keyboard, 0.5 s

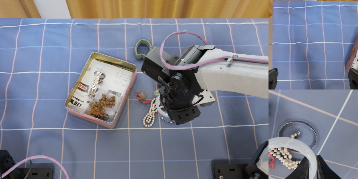R 111 660 257, 1 100 0, 39 -1 -92, 9. L -363 414 358, -1 88 48, 100 0 1, 90. Camera 718, 0 89 45, 100 0 0

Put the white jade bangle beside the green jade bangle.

R> x9
